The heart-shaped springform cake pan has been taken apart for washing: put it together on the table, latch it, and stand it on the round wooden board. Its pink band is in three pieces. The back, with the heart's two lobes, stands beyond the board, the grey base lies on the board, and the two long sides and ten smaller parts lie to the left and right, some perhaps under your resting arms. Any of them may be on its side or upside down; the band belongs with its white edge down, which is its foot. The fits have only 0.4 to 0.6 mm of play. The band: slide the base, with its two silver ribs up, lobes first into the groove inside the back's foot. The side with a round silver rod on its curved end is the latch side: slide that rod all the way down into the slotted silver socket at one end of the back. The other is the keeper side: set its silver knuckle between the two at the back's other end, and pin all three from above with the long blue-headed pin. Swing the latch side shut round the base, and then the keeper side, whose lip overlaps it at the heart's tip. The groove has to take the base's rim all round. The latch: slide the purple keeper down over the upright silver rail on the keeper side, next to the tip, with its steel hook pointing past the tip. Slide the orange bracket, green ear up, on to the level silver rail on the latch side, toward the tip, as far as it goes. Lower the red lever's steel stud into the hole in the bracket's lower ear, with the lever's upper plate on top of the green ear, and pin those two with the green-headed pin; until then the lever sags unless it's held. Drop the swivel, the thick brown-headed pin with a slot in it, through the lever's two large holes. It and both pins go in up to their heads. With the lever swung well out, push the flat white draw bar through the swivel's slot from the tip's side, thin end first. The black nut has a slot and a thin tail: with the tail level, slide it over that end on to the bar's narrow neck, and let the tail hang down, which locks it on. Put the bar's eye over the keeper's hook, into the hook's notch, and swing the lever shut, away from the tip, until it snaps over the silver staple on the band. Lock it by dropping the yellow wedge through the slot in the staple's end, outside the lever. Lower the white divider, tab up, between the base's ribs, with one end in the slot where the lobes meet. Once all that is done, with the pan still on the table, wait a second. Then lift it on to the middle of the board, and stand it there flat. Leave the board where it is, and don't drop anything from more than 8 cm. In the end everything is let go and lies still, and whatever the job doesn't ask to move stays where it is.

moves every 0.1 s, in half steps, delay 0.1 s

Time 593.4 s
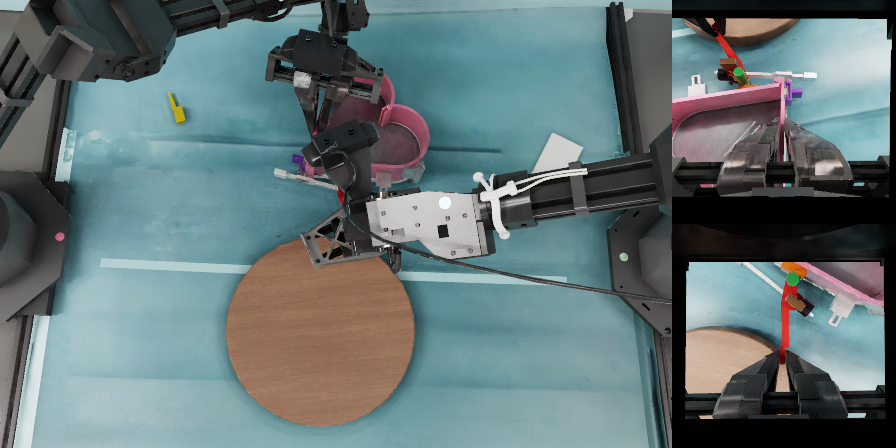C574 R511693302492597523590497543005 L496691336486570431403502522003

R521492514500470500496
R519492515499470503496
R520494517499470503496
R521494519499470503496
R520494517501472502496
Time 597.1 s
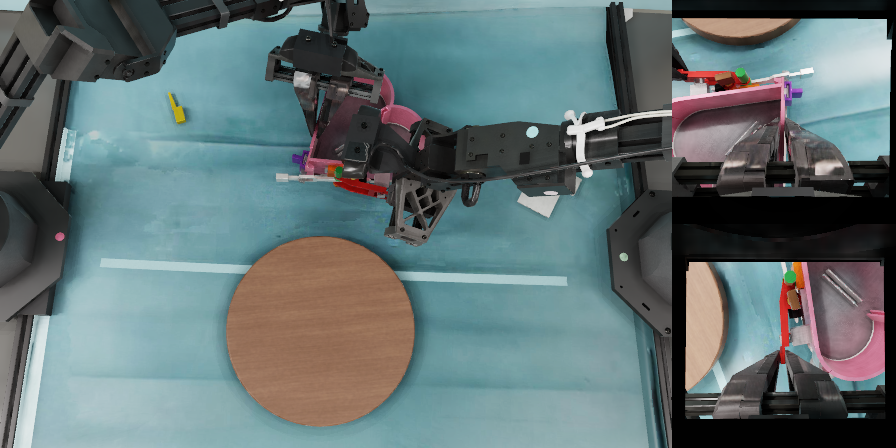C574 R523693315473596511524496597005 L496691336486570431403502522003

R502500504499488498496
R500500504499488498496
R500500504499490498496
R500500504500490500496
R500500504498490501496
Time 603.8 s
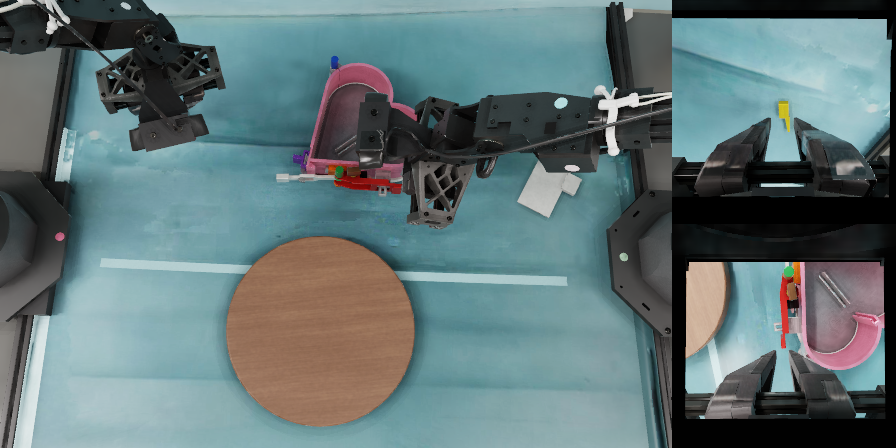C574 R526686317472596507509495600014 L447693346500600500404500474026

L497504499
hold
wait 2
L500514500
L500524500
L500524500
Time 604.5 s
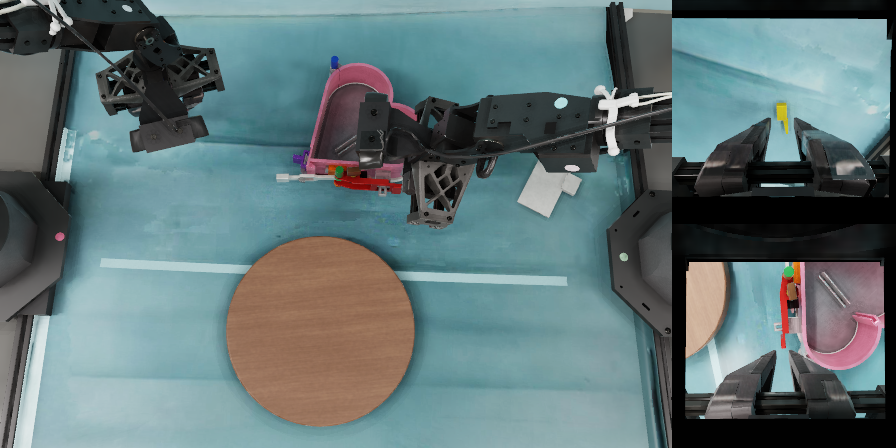C574 R526686317472596507509495600014 L447696346500600500404500474026

L500520500
L500518500
L500510500
L500508500
L500510500
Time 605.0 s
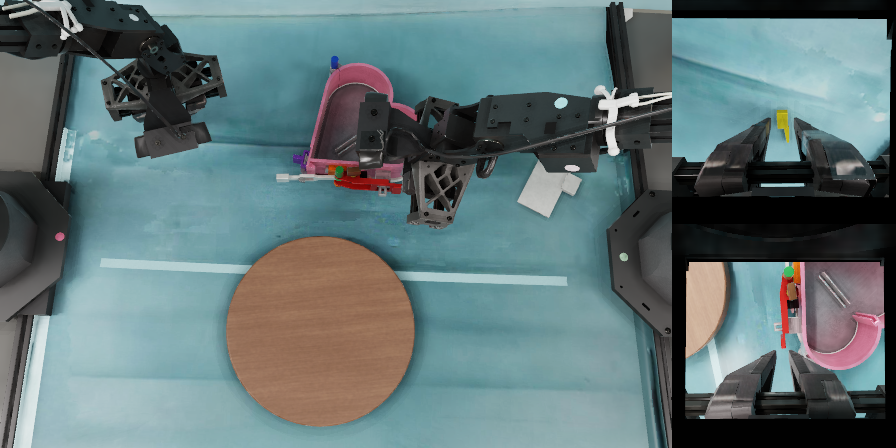C574 R526686317472596507509495600014 L447699346500600500404500474026

L499512498
L500510500
L499510498
L500510500
L500506500
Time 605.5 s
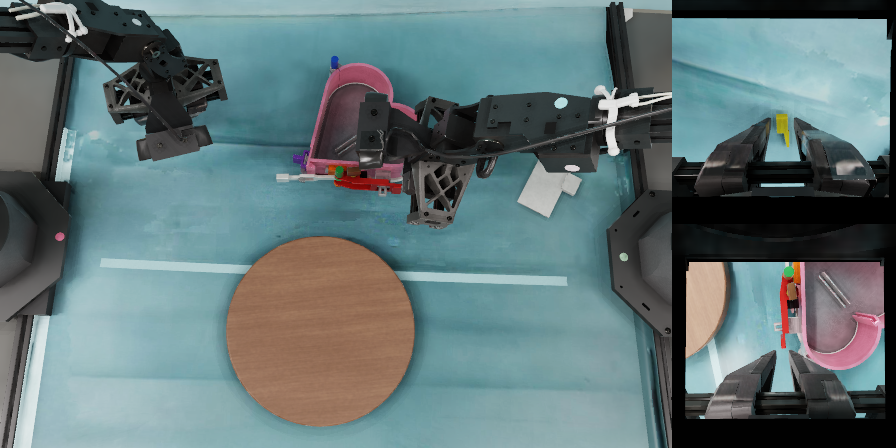C574 R526686317472596507509495600014 L447701346500600500404500474026

hold
hold
hold
L499500498500500500474
L500500500500500500474
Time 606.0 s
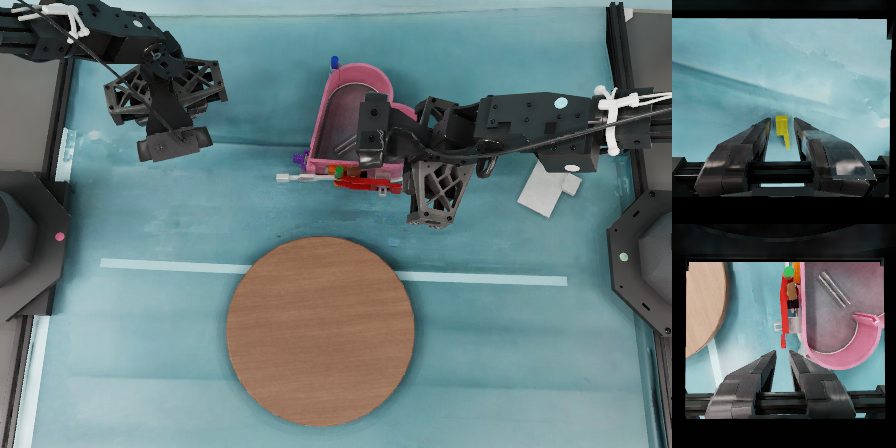C574 R526686317472596507509495600014 L447702346500600500404500474019

L500500500500500500488
L502500499500498500489
L500500500500500500489
hold
hold
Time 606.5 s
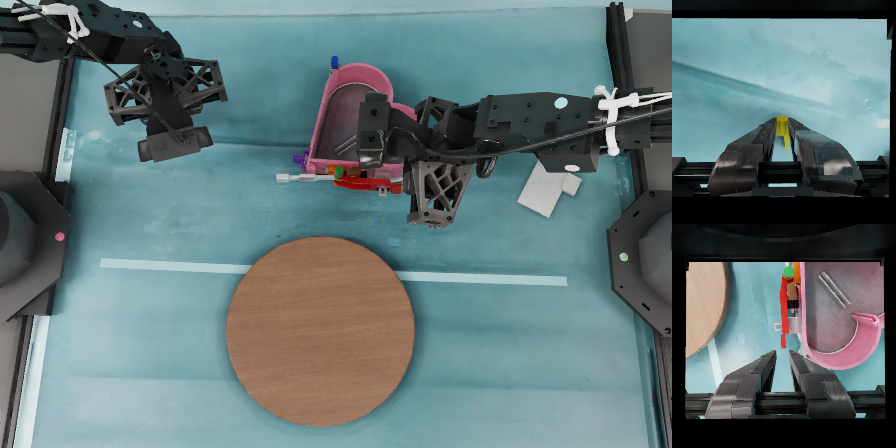C574 R526686317472596507509495600014 L447702346500600500404500473012

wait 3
L500484500
L500466500
L503450501
L507442505
L525458483503508496490
L538474459503514496490
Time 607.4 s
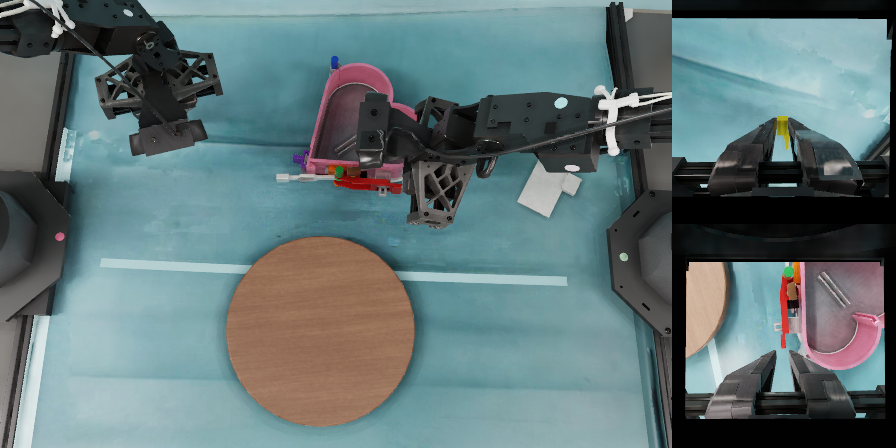C574 R526686317472596507509495600014 L446695345499600499404498473012

L551486436501520497490
L554488428501522497490
L550490430501520497490
L551488432503520496490
L553488431503520496490
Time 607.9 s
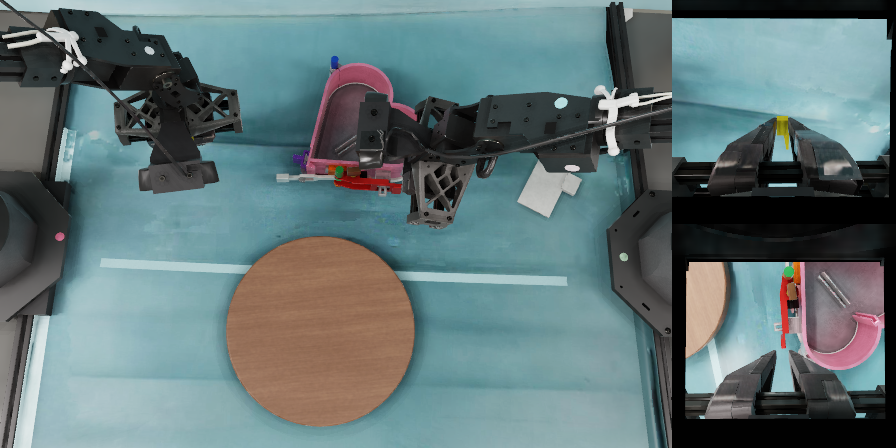C574 R526686317472596507509495600014 L455693330499600500401499489012

L555486430501522497490
L554490428501522497490
L554492428501522497490
L554490428501520497490
L555490426501520497490
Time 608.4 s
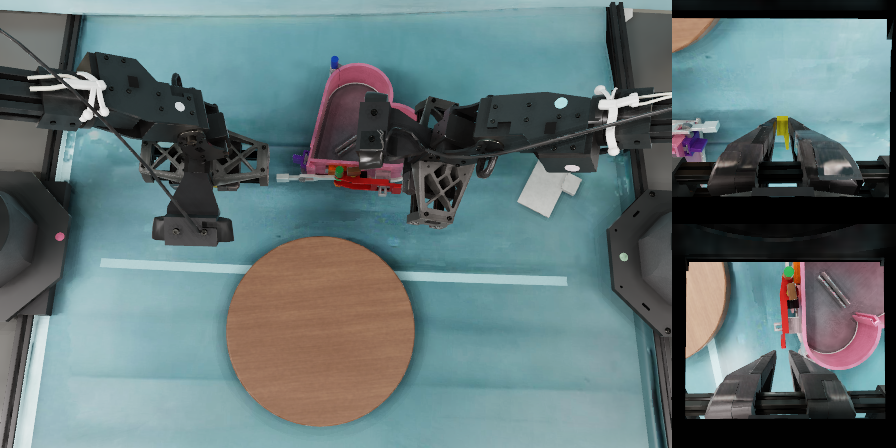C574 R526686317472596507509495600014 L464692317499600500400499504012

L555490426501522497490
L552490425501522497490
L553490427500520496490
L554490424498520496490
L554490424498522496490
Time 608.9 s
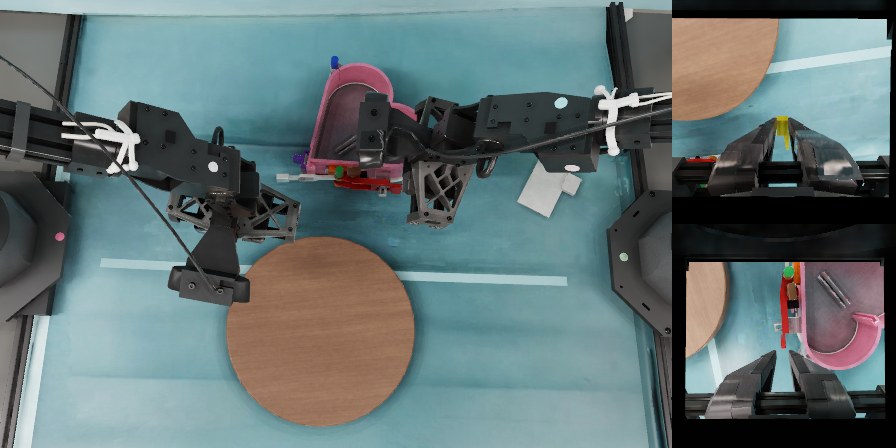C574 R526686317472596507509495600014 L473692301500600501402499520012

L553490422501522497490
L555488421500522496490
L553486422500520496490
L552486420498520496490
L552486420498522496490
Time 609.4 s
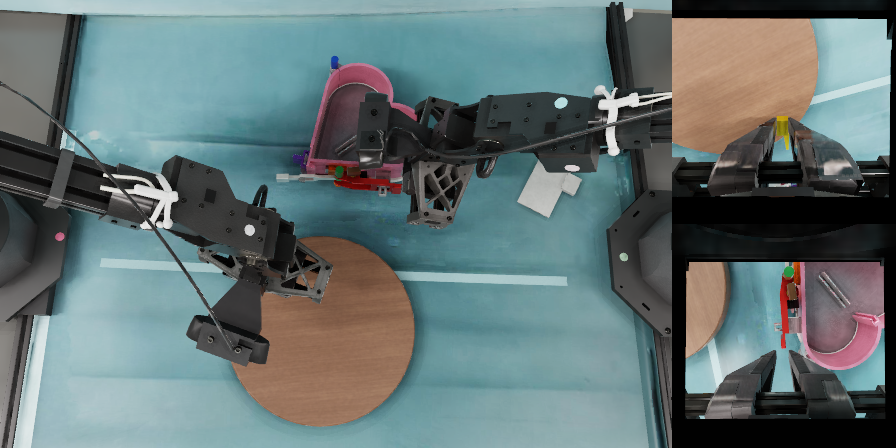C574 R526686317472596507509495600014 L483691286500600501406499535012

L550488421498522496490
L548486427500520496490
L543486434500518496490
L537484444500516496490
L525486461498510496490
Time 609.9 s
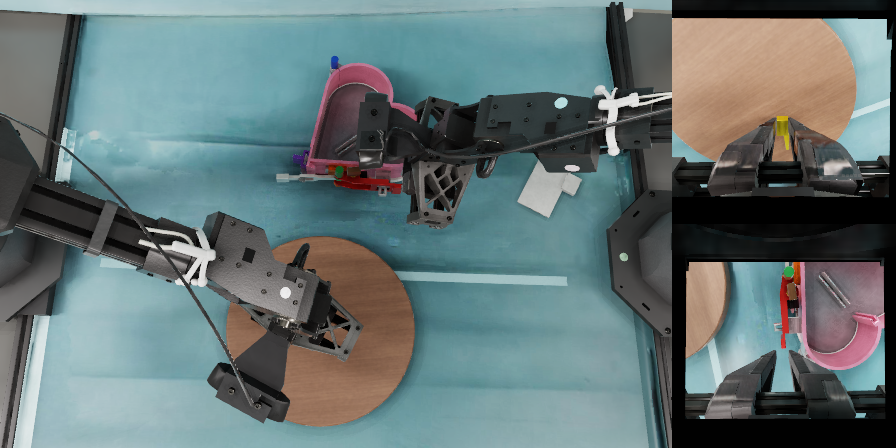C574 R526686317472596507509495600014 L492691271500600501413499548012

L521486467498508496490
L522484469498508496490
L520482472498506496490
L513492478498504496490
L510498484497504495490
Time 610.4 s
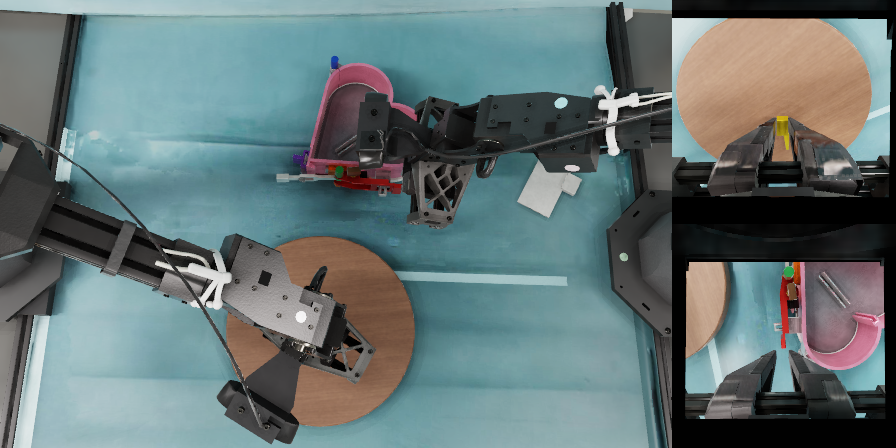C574 R526686317472596507509495600014 L495691268499600501414498551012

L509498487497502495490
L507500487
L504504489
L502508490
L500504491
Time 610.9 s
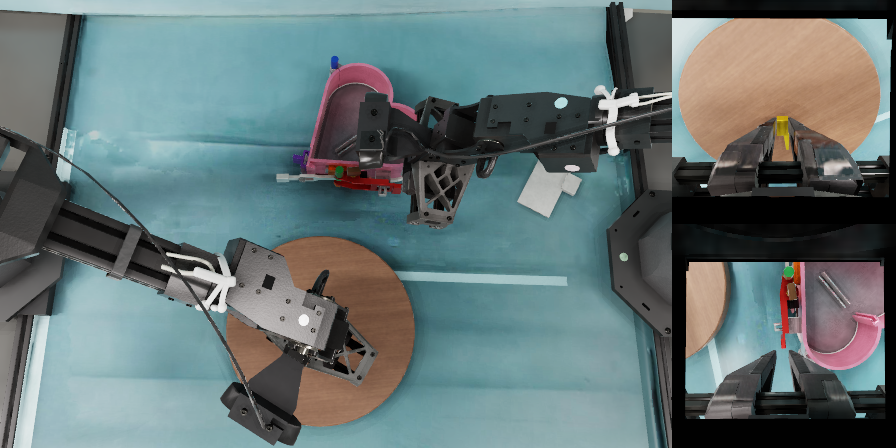C574 R526686317472596507509495600014 L496694267500600501415500552012

L502498490
L500496491
L500494491
L500492491
L500492491
L500492491
L501492493
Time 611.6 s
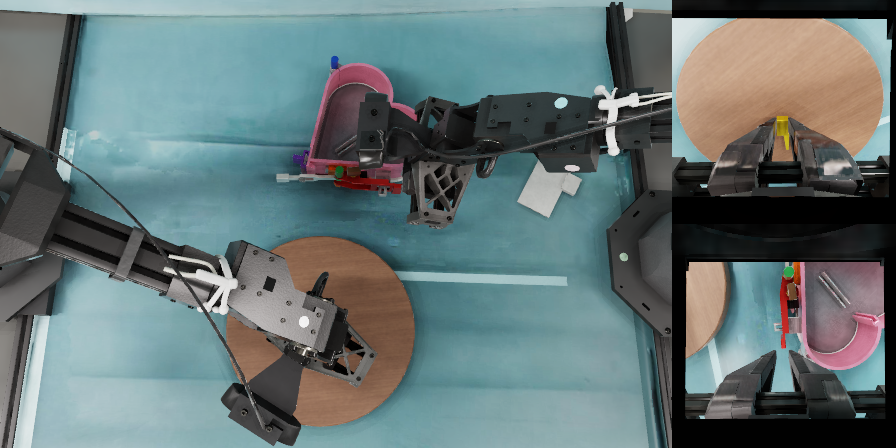C574 R526686317472596507509495600014 L496695267500600501415500552012

L500494496
L502492499
L502492499
L502496499
hold
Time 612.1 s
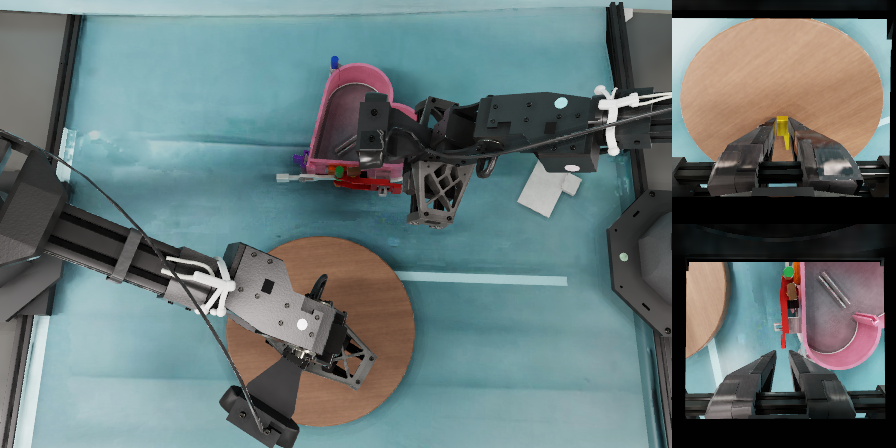C574 R526686317472596507509495600014 L496694266501600500415501552013

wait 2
L500504500
L500512500501500497490
L500512500
L498510501
L499506503
L498506501
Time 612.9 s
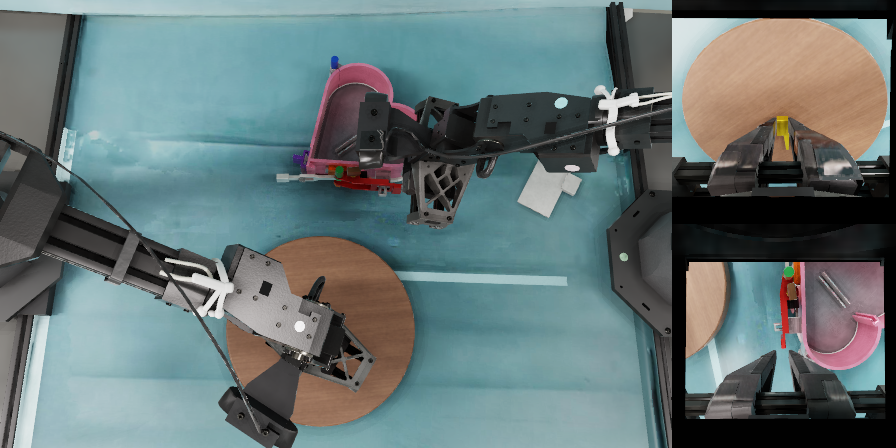C574 R526686317472596507509495600014 L496695266503600500415502553013

L496506502
L498504501
L498504501
hold
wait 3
L500502500500500500515
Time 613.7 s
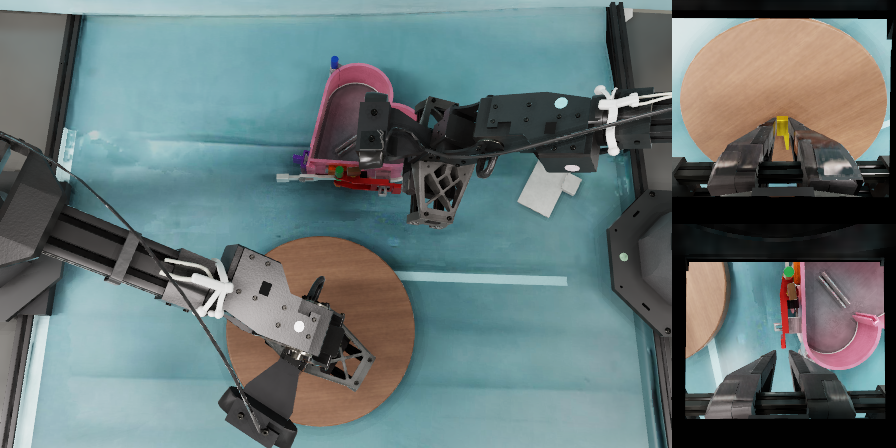C574 R526686317472596507509495600014 L496695266503600501415502553013

L500502500500500500515
L500502500500500500511
hold
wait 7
L500486500
L500470500
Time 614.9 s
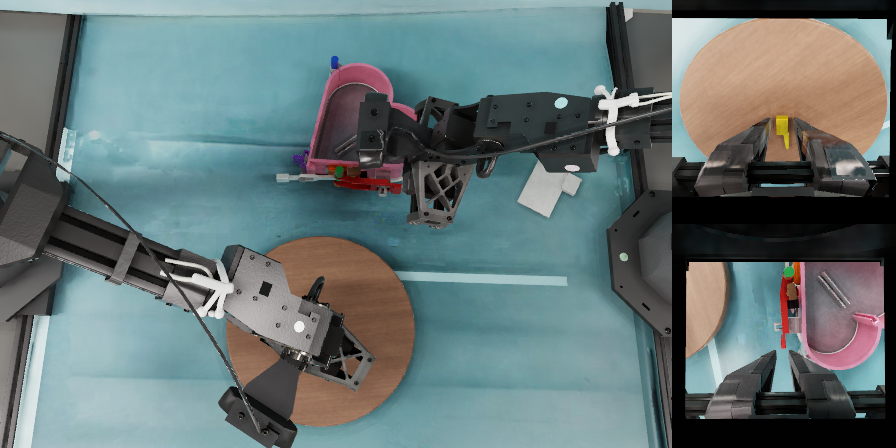C574 R526686317472596507509495600014 L496695266502600501415501553026

L500458500
L505444497
L503448501496492496500
L496460506495484494500
L487462513491472491500
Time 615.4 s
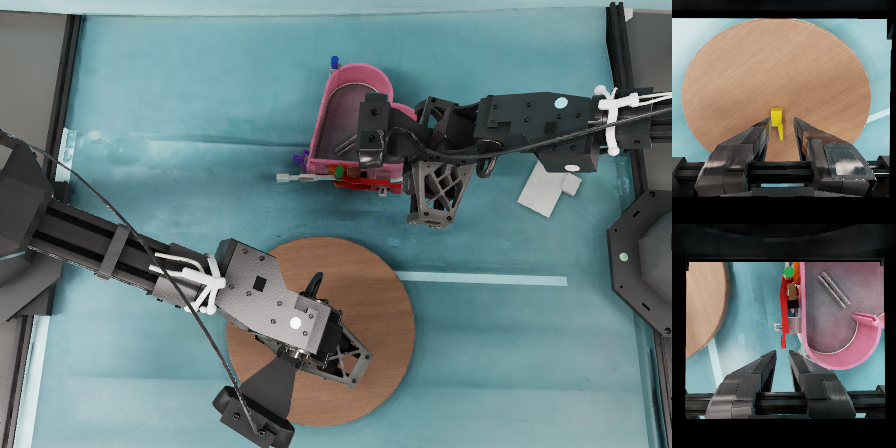C574 R526686317472596507509495600014 L494689266501600500413501549026

L475466521489464492500
L470464529489458492500
L468468534489454492500
L467468532489454492500
L466470530487454493500
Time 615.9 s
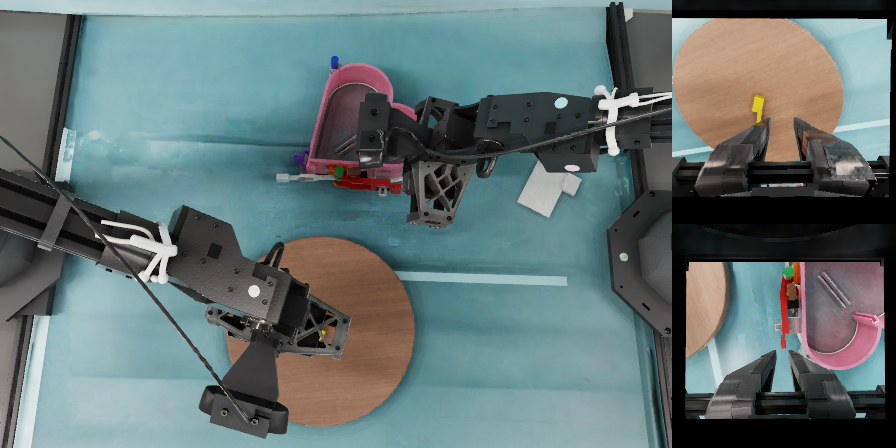C574 R526686317472596507509495600014 L486684270507600494402508520026

L466470530487454493500
L467470532489454492500
L467470532489456492500
L466472530489456492500
L466474530488454495500
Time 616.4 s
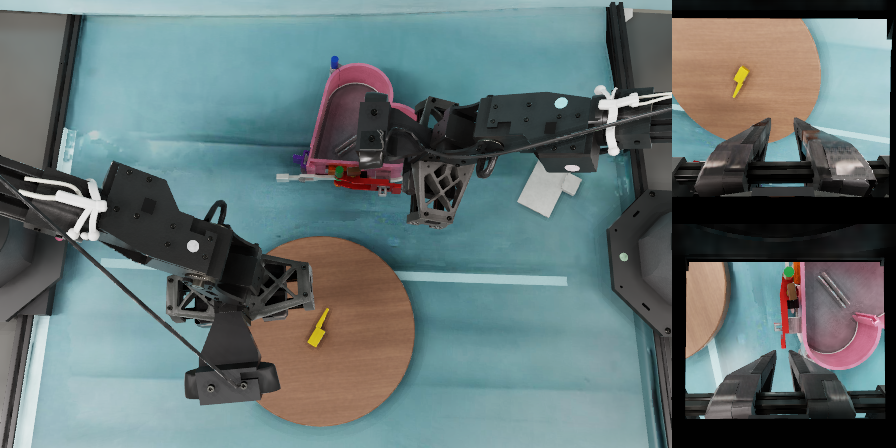C574 R526686317472596507509495600014 L478678275514598490402513485026

L467476532488454495500
L467476532488454495500
L466478530490454494500
R493500490501494497513 L466478530490456494500
R487502478501488493513 L466478530490456494500
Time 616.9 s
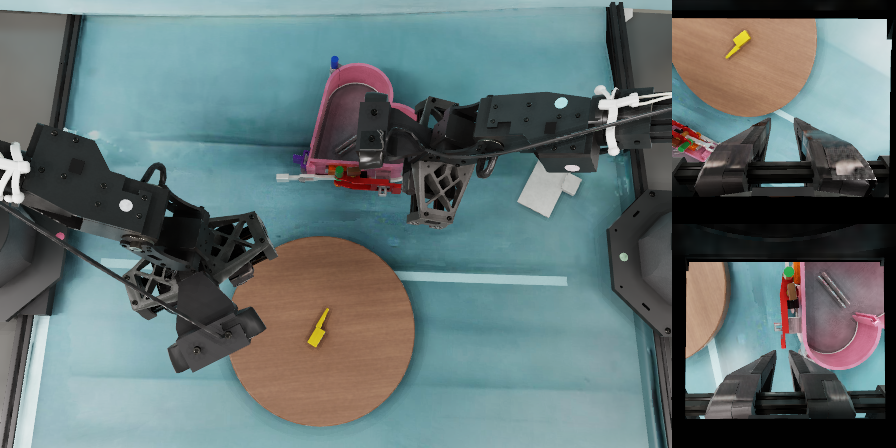C574 R526685317472596507509495600016 L470673280521597488412513454026

R476506456504476487507 L467478532490456494500
R468512440507466483500 L467478532490454494500
R464514428507460479500 L466480530490456494500
R463516427509460478500 L466482530490456494500
R462516428509460478500 L467482532491456496500
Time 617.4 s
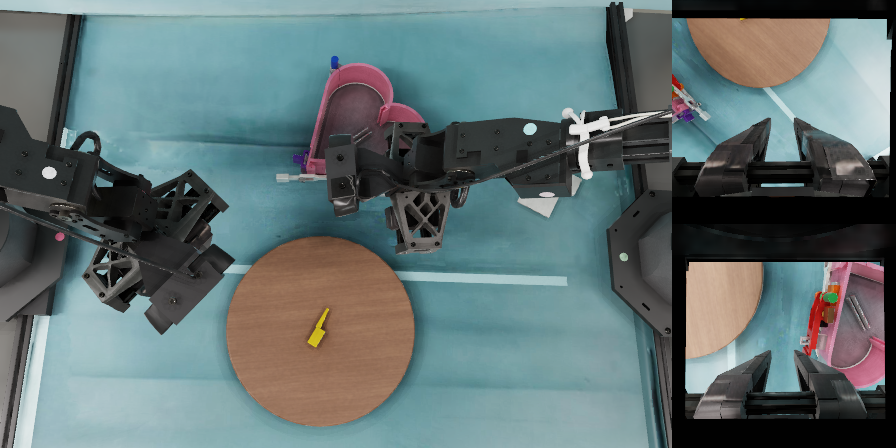C574 R520685307480598506488492599026 L462667285530595488434512426026

R462516428509460478500 L467480532489454496500
R462514428509460478500 L467482532489456496500
R462514428509460478500 L467482532491456496500
R462512428509460478500 L467484532492456497500
R462512428509460478500 L464482531492456497500
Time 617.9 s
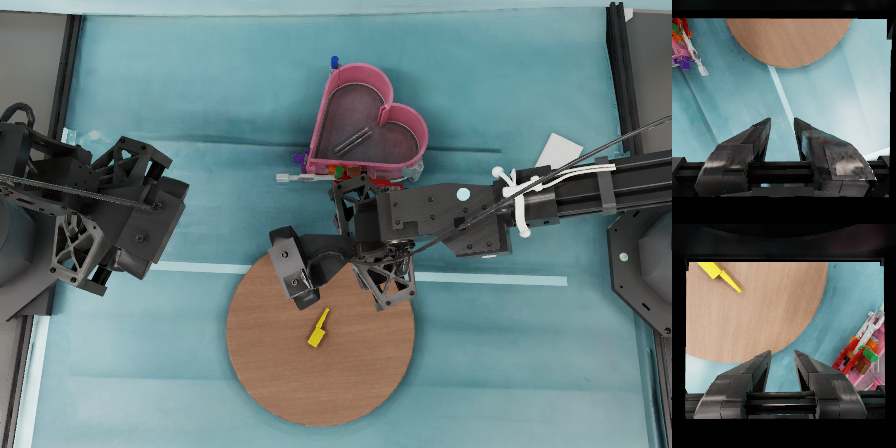C574 R511686292493599508458490590026 L454661291538592492463507407026

R462512428509460478500 L466486530492458497500
R463512427509460478500 L470486530493460499500
R465510430510462479500 L479492524496470500500
R468508436509464482500 L487496518498480501500
R476508452506474486500 L494500514498488501500
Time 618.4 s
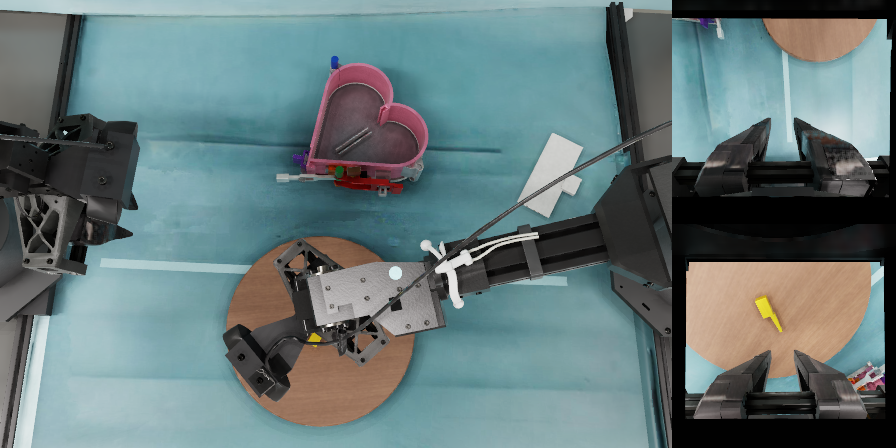C574 R501688275505599514430494571026 L446657295543590497492501400026

R480506461507478487500 L499502512501492502500
R482504469506482490500 L503504510
R486504471504484491500 L504506507
R488504472503486492500 L504504504
R491502478504488494500 L504504504
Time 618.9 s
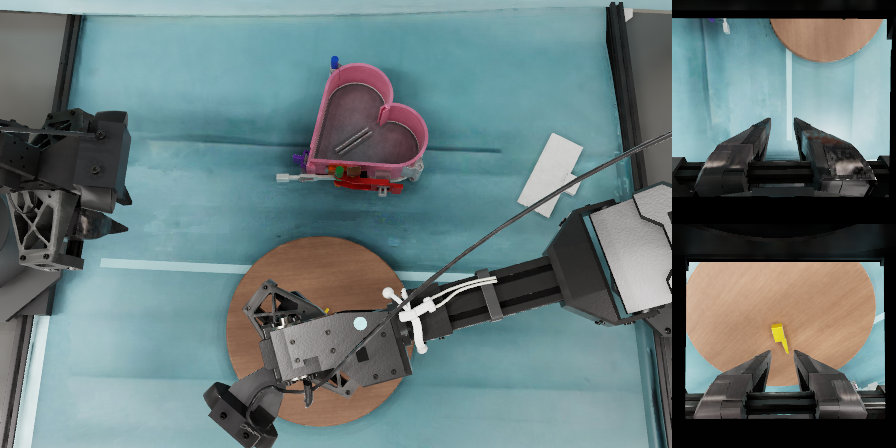C574 R497689268510598518420497561026 L446657296543590498495500400026

R496502487504492496500 L504504504
R496502488504492496500 L504504504
R495502485502492495500 L504504503
R496502482502490495500 L504500503
R496502482502490495500 L504500503
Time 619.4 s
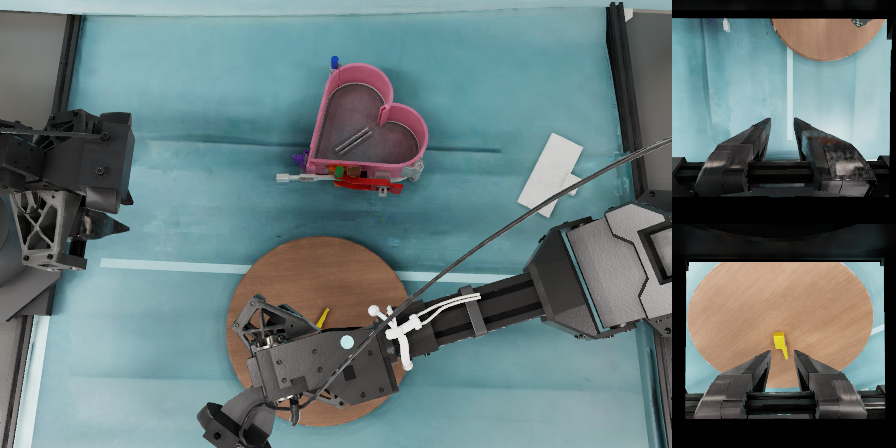C574 R495689266512597520417498556026 L446658296542591499495501400026

R496502484503492496500
R499502489
R502500495
hold
hold
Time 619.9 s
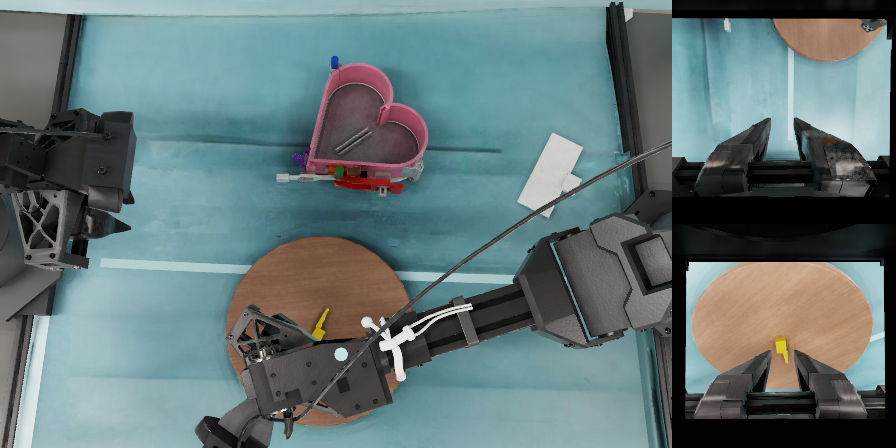C574 R495689264512597521416499554026 L446658297542591499496501400026

hold
hold
hold
hold
hold
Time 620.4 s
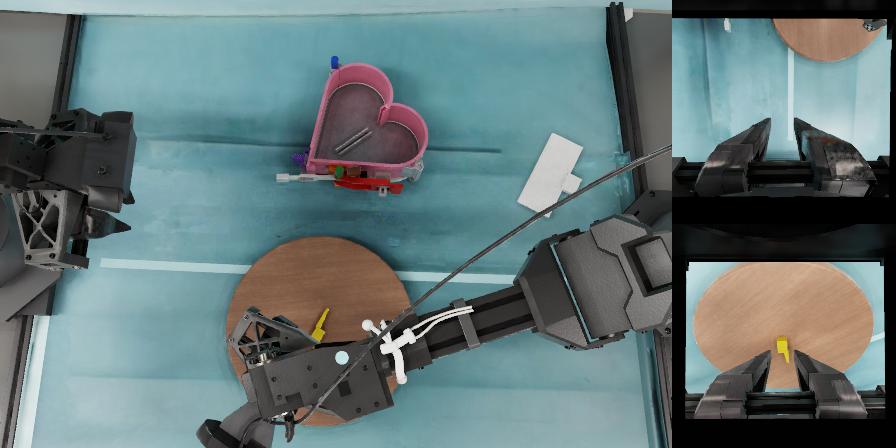C574 R495689264512597522415499553026 L446658297542591499496501400026

hold
R502512504
R504522507
R507526510
R509522509
R507516510
R505512511
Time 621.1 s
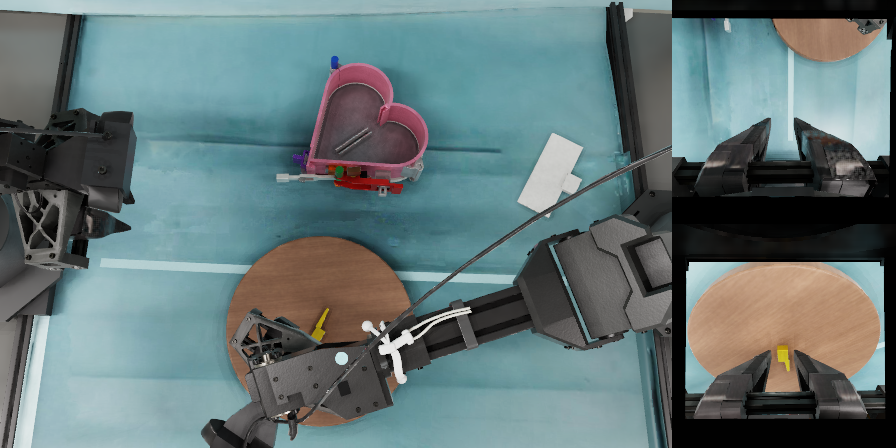C574 R496693264512597522415499552026 L446658297542591499496501400026

R504510509
R504508509
R505510511
R505510511
R505510511
